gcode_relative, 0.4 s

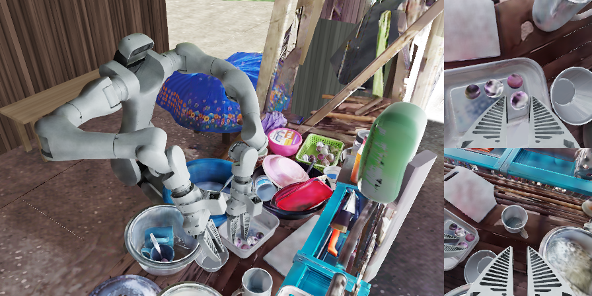R 413 -348 203, 41 8 -91, 31 -95 6, 27. L 369 -140 45, 7 -20 -98, -39 -91 15, 45. Base. Camera 803 -963 1080, -43 70 -56, 85 52 0

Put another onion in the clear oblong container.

T1 G91 G1 X0.0 Y0.0 Z0.0 A0.0 B0.0 C0.0 S27.8
T2 G91 G1 X-1.0 Y-0.9 Z67.5 A-0.1 B0.5 C0.3 S45.6
